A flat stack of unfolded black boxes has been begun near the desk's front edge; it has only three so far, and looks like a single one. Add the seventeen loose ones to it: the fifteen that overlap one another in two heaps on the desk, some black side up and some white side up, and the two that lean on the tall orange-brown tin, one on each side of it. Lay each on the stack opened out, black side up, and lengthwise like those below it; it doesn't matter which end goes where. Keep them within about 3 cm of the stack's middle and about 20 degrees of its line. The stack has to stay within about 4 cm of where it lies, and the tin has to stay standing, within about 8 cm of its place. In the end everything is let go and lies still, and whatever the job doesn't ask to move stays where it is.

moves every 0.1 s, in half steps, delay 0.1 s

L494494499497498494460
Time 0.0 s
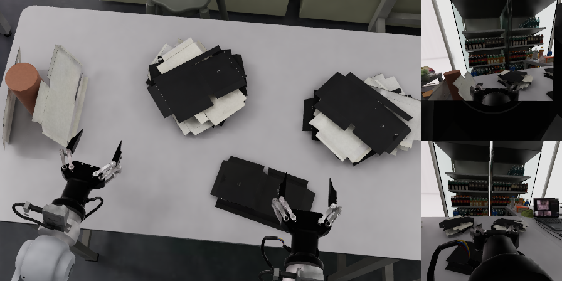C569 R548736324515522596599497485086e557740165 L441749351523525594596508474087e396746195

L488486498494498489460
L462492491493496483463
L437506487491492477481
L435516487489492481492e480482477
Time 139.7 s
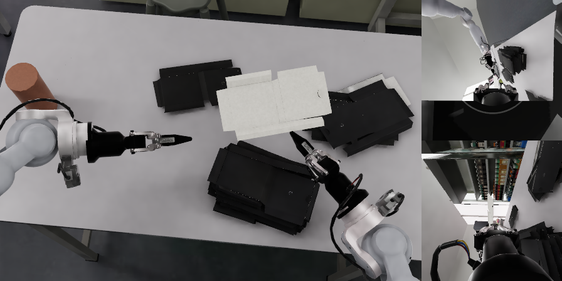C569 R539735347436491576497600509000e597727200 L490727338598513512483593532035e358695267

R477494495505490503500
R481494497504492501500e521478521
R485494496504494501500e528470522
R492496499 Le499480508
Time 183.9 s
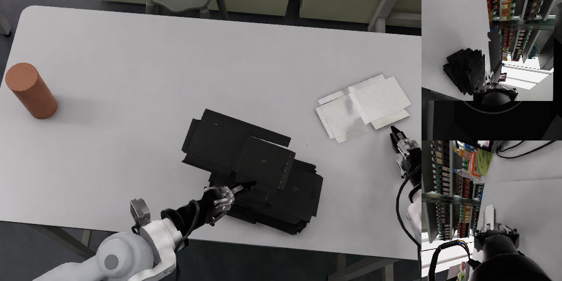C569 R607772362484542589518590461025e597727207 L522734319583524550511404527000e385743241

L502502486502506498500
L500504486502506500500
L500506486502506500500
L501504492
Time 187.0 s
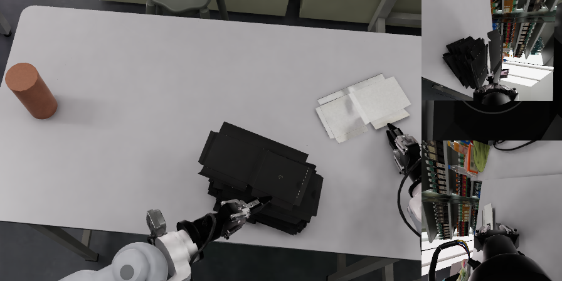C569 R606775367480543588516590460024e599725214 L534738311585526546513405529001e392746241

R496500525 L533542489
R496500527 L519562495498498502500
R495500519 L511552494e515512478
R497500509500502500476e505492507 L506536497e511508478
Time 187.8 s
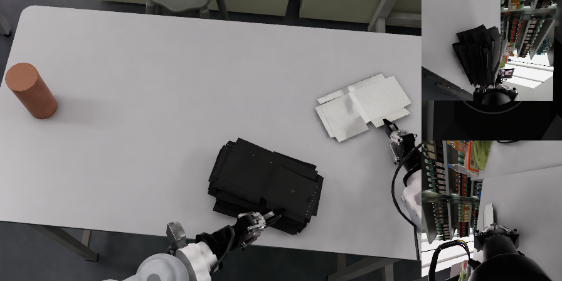C569 R605775371480543588516590460001e599725218 L539751309584528546514406531014e397749237

R502450502 L500502498500500500508
R496426501502496500500 L499502480
R490424498500494500500 L498502462
R490436500502494498500 L500502460
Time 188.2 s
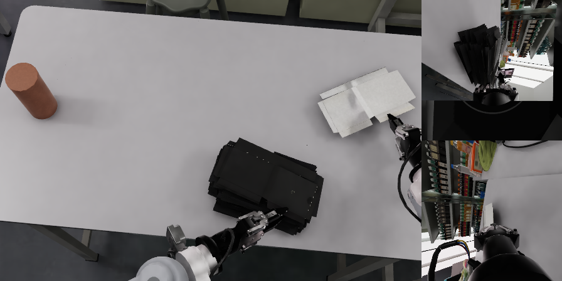C569 R605766371479543588516590459001e601722217 L539751307584528546514406531029e396749236

R467448495502490498500 L500498462
R443458486502486500500 L500496460500502500500
R435460483502484500500 L499496452500506500500
R433468482500486500500e516478483 L495482466500508498500
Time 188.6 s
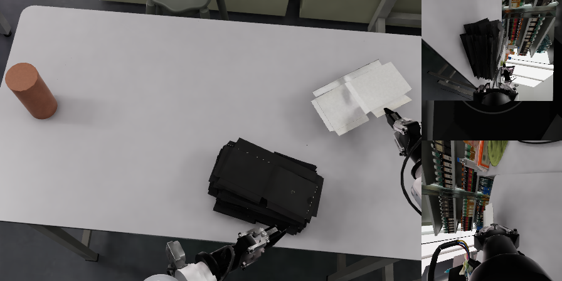C569 R597756370473543586520590461001e604719215 L539751298585528545514406531029e395749232

R433468482500488500500e516480485 L493466479502508498500e489496492
R428474478500488500500 L492458487502508498500e491496495
R426478479500488500500 L486458498503508495506
R428476480500488500500 L481458511505506495506
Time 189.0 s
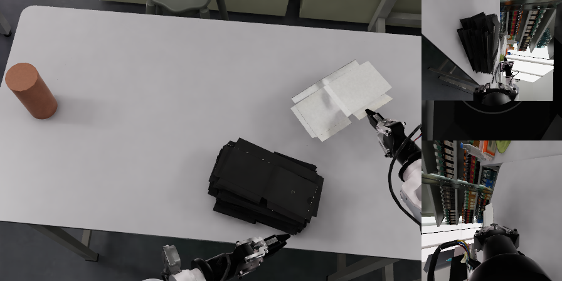C569 R584750366466543583523590463001e606716212 L538745293588526539514406530030e392748231

R428472480500488500500 L477456520508504497505
R430472480500488500500 L470462527507506495500
R428472478502488500500 L461474538509506493500
R428474478502490500500 L455484549509504493500
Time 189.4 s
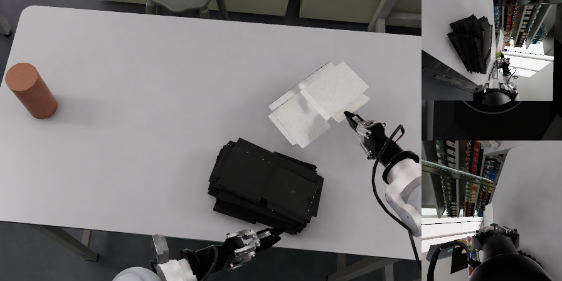C569 R571745362459543580526590465001e607715211 L533737295591520535512404525035e386744233

R426476479500488500500 L453492553507506495500
R426474479500488500500 L450494558507506495500
R428472480500488500500 L449494562507506495500e465472509
R428468480500488500500 L446496561507508495500e471474506
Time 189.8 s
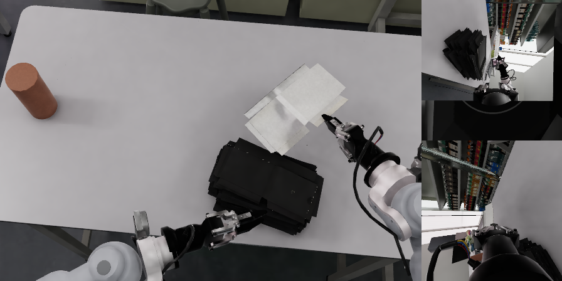C569 R555739358453544577530590467001e607715211 L524734304595513529507402520035e376738236

R429468482502488500500 L445496563507506493500
R427466483502488502500 L443498565507506493500
R439474483500486502500 L443500563507506493500
R452474487500484500500 L441498567509506491500
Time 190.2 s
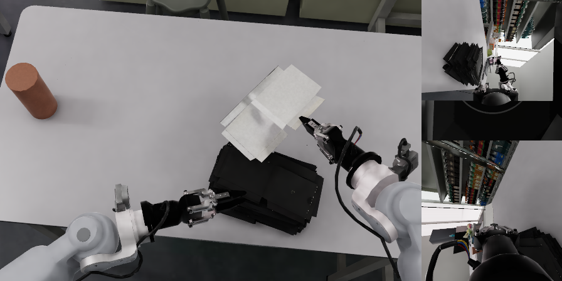C569 R543734354446544572532590470001e607715213 L514732314597505523502401515035e371733239

R462480491502486500500e492508515 L444500561507506491500
R475486496502492502500e493510509 L450504556505506491500e481472533
R490494500 L459504549505504493500e481468537
L467508539503504495500
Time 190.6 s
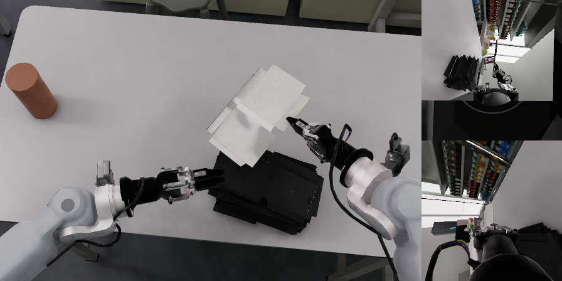C569 R538732353442543569535590472001e606716215 L505731323598497518495401511035e369729242

L476506528503504495500
L480506525e488476528
L483502523502502498500e484468531
L486506516
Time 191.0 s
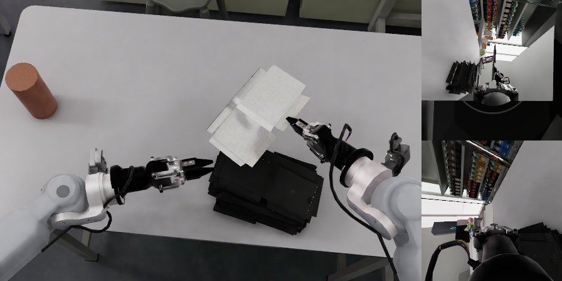C569 R538731353442543569534590472001e606716215 L500731328599493515491401509035e366725248

L488508516502502498500
L488506514e494478525
L488506516502502498500e491472532
L490508514
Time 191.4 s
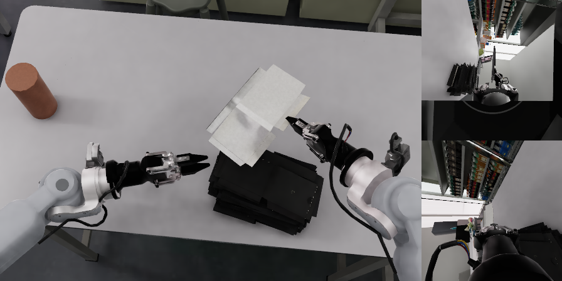C569 R538731353442543569534590473001e606716215 L498732330599490513489401508035e365721251

L496508511
L499504504e500494510
hold
hold
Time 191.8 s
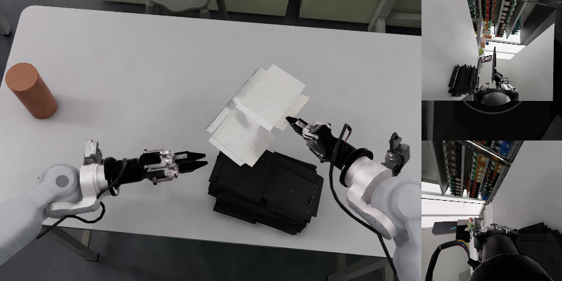C569 R538731353442543569534590473001e606716215 L498733330599491512490401508035e364719254

L499498504
L499498504
L499500504
hold
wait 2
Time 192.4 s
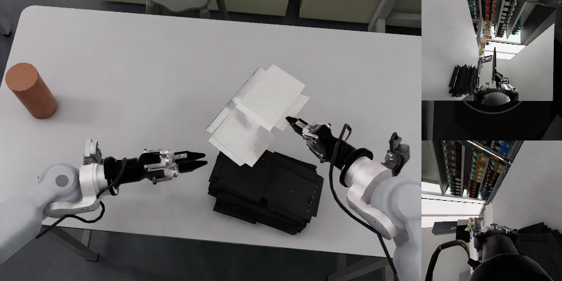C569 R538731353442543569534590473001e606716215 L497733331599491512490401508035e365719254

hold
L515494504505502503500
L527490508509502509500
L537486507512502510500
L539488502510502511500e504478538
L540492498505502505500e506480538
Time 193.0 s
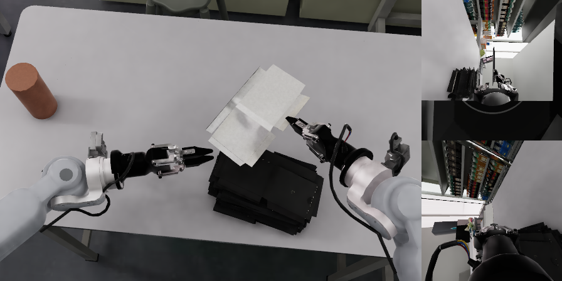C569 R538731353442543569534590473001e606716215 L503732333599497512497400502035e366719258

L538496496
L538500496
L536500499
L529500502500500500493e512494525
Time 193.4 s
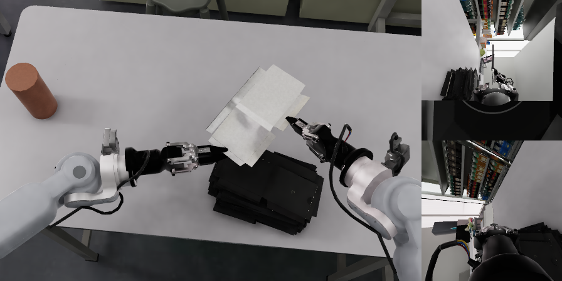C569 R538731353442543569534590473001e606716215 L509731333599498511498400501035e368717263

L526500500500500500493e508486527
L516500498500502500466
L506502497500502500470
L502500498500500498481
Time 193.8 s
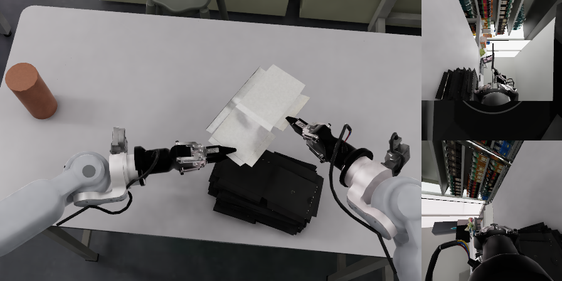C569 R538731353442543569534590473001e606716215 L513731334599498511498400500002e370716266

L504498497
L503500495
L503500495
L504500497
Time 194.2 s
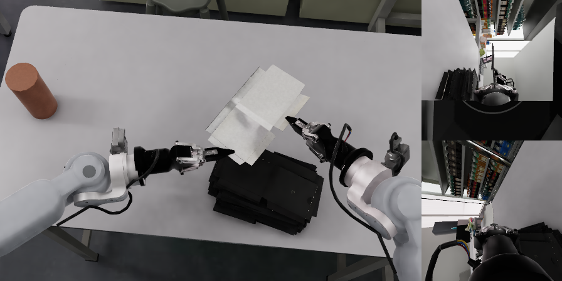C569 R538731353442543569534590473000e606716215 L513731334599498512498400500001e370717266

L504498497
L502498498
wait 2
R500502500500500500526
R500500500500500500526
R500500500500500500521
R500500500500500500506 L498504502
hold
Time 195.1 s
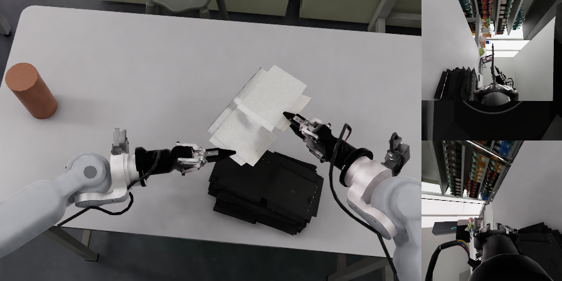C569 R538731353442543569534590473025e607715214 L513731333599497511497400500001e370717266

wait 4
R519496481
R537490464
R547478461500504500500
R541470464 Le494482511
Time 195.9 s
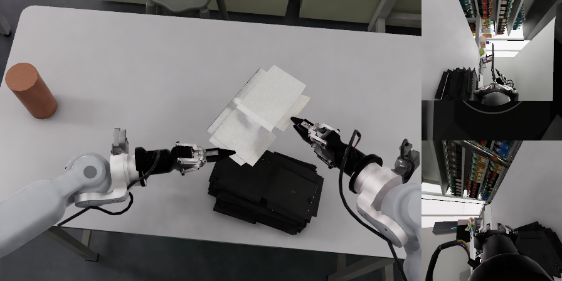C569 R544729348442543569533590472025e610710208 L513731334599497511497400500001e370716266

R540478460504508501510 L498498500515500504500e494480511
R544492457507510505510 L496498503529498506500
R545510447505510505520e508456418 L496494503531496505500
R551512446507510505515e493478414 L498496500527496504500
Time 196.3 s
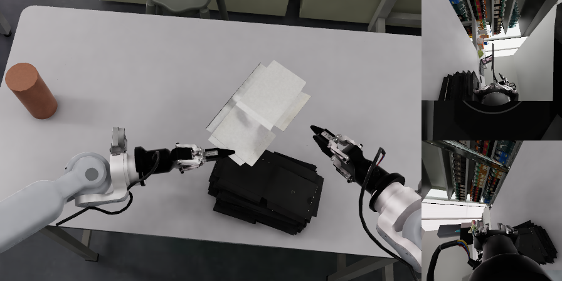C569 R551725341445538574530592474035e613701197 L513731334599499512500401487001e369715267

R547512448507510505510 L498494498525496502500
R547514448505510505515 L498496500525498502500
R549512446507510505513 L496496499525498504500e495488505
R553508448507510507509 L494498503525496504500e492488503
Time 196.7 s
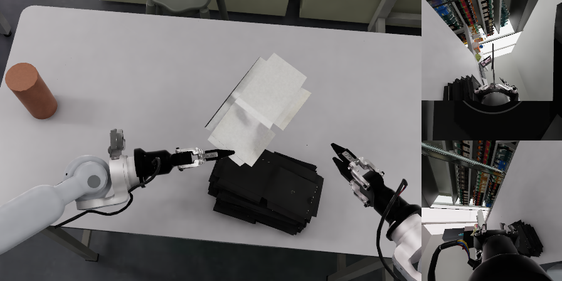C569 R561727331449533579525594477054e609702181 L512731334599499514504405469001e369714267

R555510449507512507514 L496496501527498506500
R557508449509514505513 L496496499529498506500
R544508457509510505509e471488442 L496494501525498502500
R530504471509508505511e490472461 L496496501529498504500
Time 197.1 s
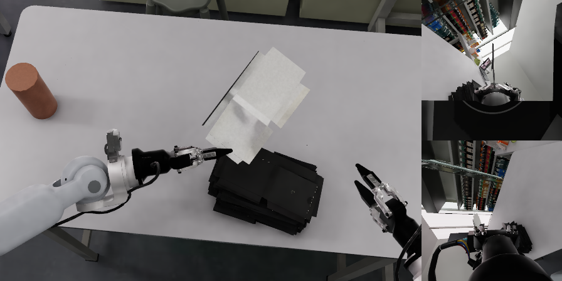C569 R571728321454526585520596482069e599708167 L511731335599500516509413451001e368713267

R527510478507506503509 L494498501535498507500
R516508485503504504506 L490498503538496509500
R509504495e512474496 L488496504537496507500
Re521464503 L490496501537498507500
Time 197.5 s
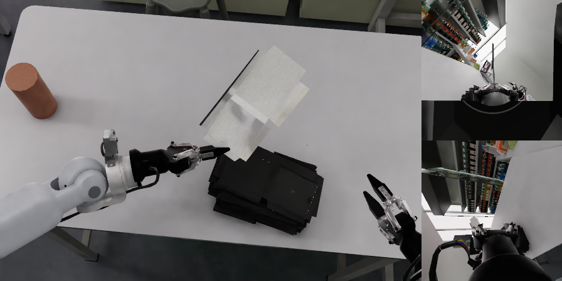C569 R575729317456521587516597485078e597705161 L510731336598501519514429431001e367712267

L490498501538498509500
L488498504538496509500e495502491
L488496504538496509500e497504490
Re517470506 L490496503537496507500
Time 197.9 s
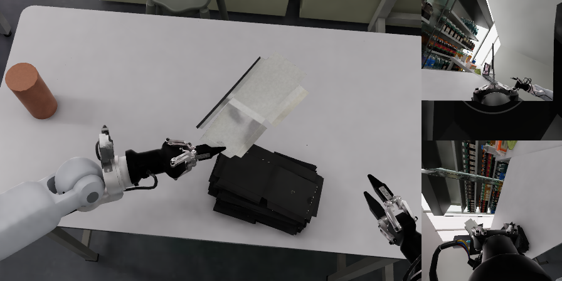C569 R575730317456521587517597484078e600700162 L508731337597502522521454413001e366712265

Re521464507 L491494505539496506500
R498504498 L489498506538496509500
L487502506536496511500
L488500504538498510500
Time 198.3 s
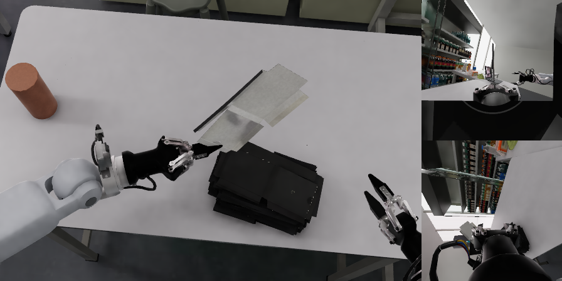C569 R575730317456521587517597485078e601697162 L506731338597501525525478406001e365711265

Re515472506 L490496503538498510500
Re517468508 L489498506538496510500
L488498504538496510500
L490496501536498511500
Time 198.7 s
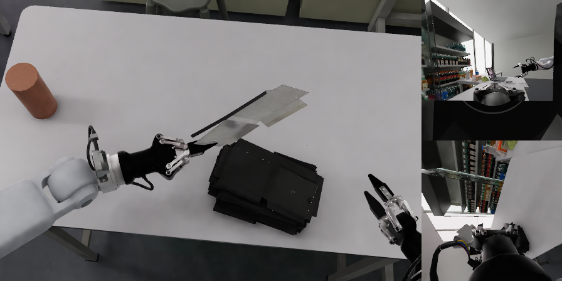C569 R575730317456521587517597485078e603694163 L504731339596501528528507404001e364710264

L490496501536498511500
L490496503538498510500e495502493
Re511478506 L492498501536498513500e497502490
Re513476506 L490496503536496513500
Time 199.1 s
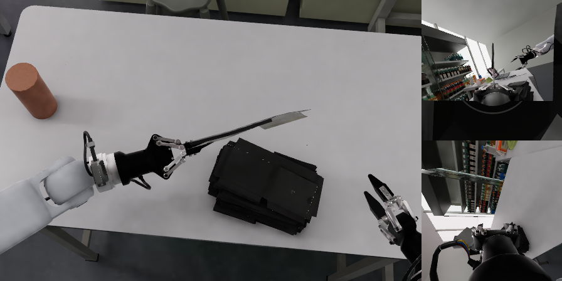C569 R575729317456521587516597485078e603694163 L502731340595502531528535411001e363709263

L490492501536498513500
L490494501536498513500
L490494503536498513500
L490494503537498515500
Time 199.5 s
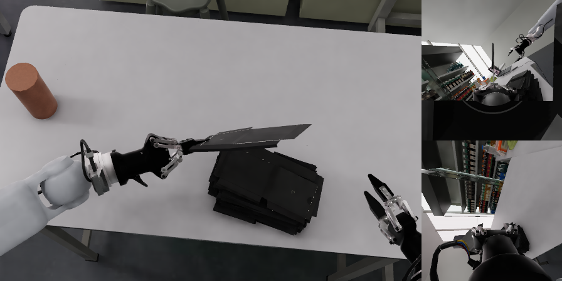C569 R575730317456521587517597485078e604691163 L500731341594503534525563426001e362708262

L490494503537498515500
Re509482507 L490492503535498515500
Re509482507 L490494501535500517500
L490494501535500517500
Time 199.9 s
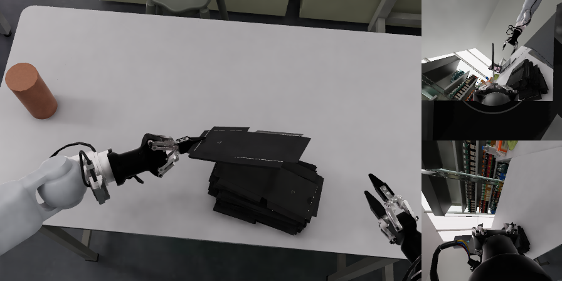C569 R575729317456521587517597485078e605690164 L498731342593506536516582446001e360707261

L492494503535498517500
L494494503535498517500
L494492501535500517500
L494492501535500517500
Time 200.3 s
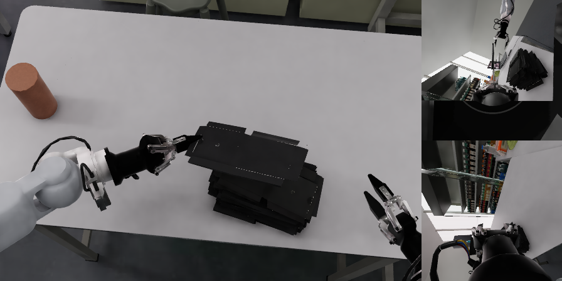C569 R575730317456521587516597485078e605689164 L496731343592508539507594466001e359705260

L496494501535500517500e495500493
Re507486505 L498494498535502517500e497502492
Re507486505 L498496498535500517500
L498502498528500514500
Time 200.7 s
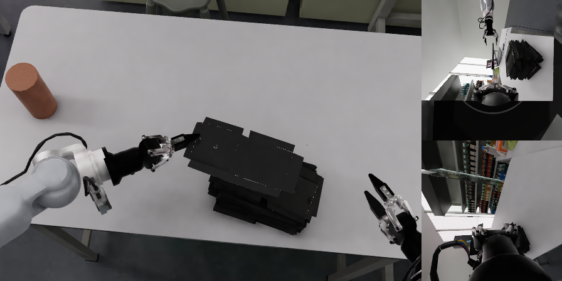C569 R575729317456521587517597485078e606688164 L495731343590509542493600495001e358705259

L499510496524502513500
L499510496513502508500
L500506498
hold
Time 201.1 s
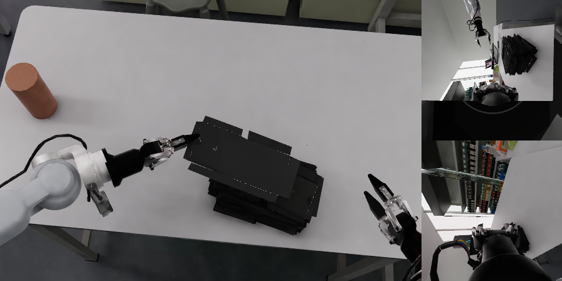C569 R575729317456521587516597485078e606687165 L495732343590509543487599506001e358705259

hold
hold
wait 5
L527504488
L553506476
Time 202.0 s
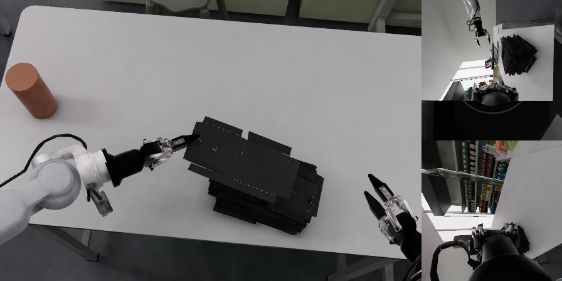C569 R575729317456521587516597485078e606687165 L495732343590510543487599506001e359705260

L573516461498502500500
L569528461
L550528470
L524540482
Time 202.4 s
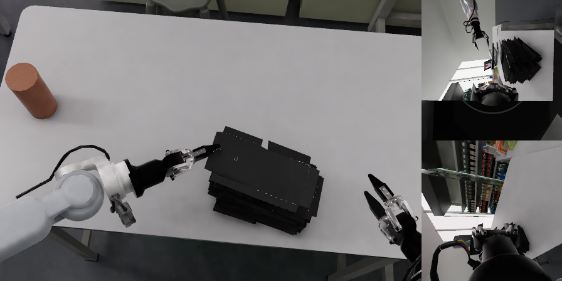C569 R575729317456521587516597485078e606687165 L508737337590510543486599505001e363711262

L505556493
L500562498
L500552498
L502528498498500500530
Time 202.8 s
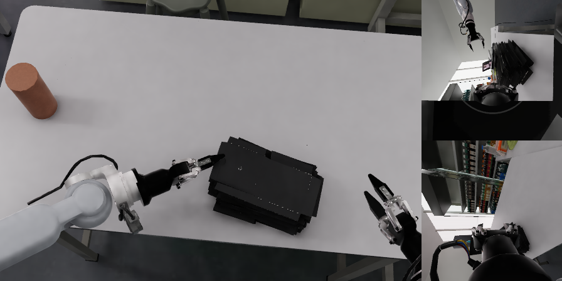C569 R575729317456521587516597485078e606687165 L508746337590510543487599505001e366715262

L502516498498498500530e505512493
L502504498500500500524e503510493
L500500500500500498507
L475498506
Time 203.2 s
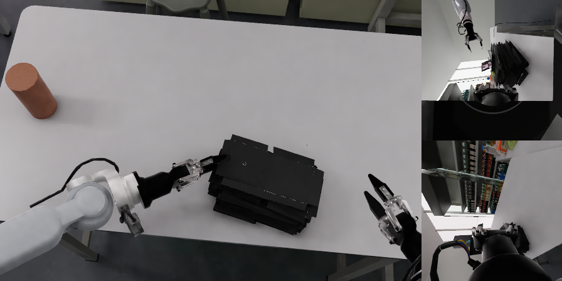C569 R575729317456521587516597485078e606687165 L508748336590510543486599505029e366716261

L451500509
L431490514500494502516
L431478514501488504516
L428454509498478502528
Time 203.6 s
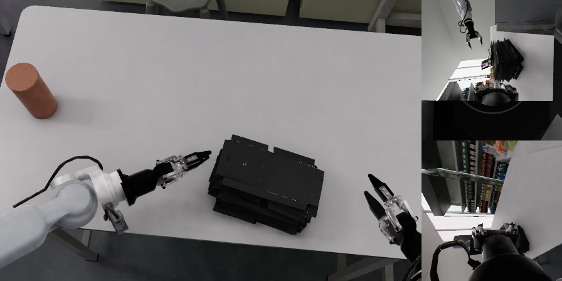C569 R575729317456521587516597485078e606687165 L498747339589511545486599504037e361711257

L424442505496470501520
L425436497494468501531
L426438493494468501522
L446448490494472501514
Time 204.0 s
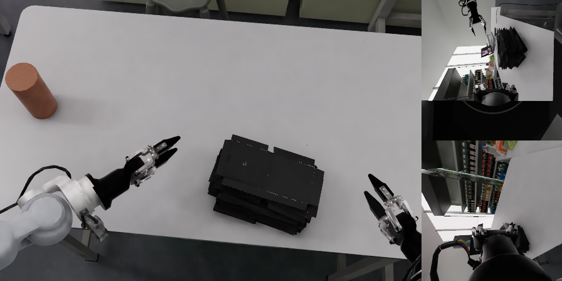C569 R575729317456521587516597485078e606687165 L479735341574514566485599497075e351698249

L464462489494476501500
L487478492496488499500
L499490494
hold
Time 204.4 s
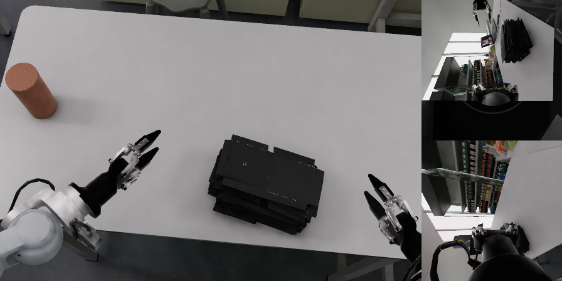C569 R575729317456521587516597485078e606687165 L475730340567516573485599492078e348692245

hold
hold
hold
hold
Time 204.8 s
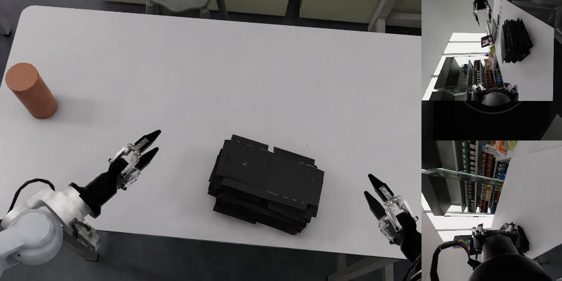C569 R575729317456521587516597485078e606687165 L475730340567516573485599492078e348692245

hold
hold
hold
hold
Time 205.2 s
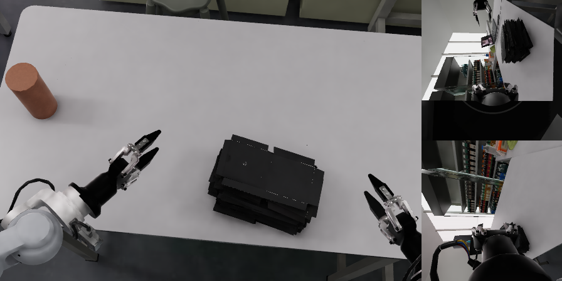C569 R575729317456521587516597485078e606687165 L475730340567516573485599492078e348692245

hold
hold
hold
hold
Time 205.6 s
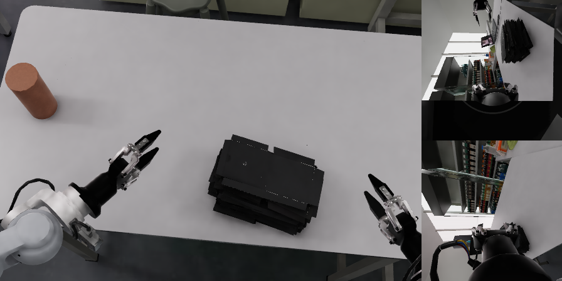C569 R575729317456521587516597485078e606687165 L475730340567516573485599492078e348692245

done
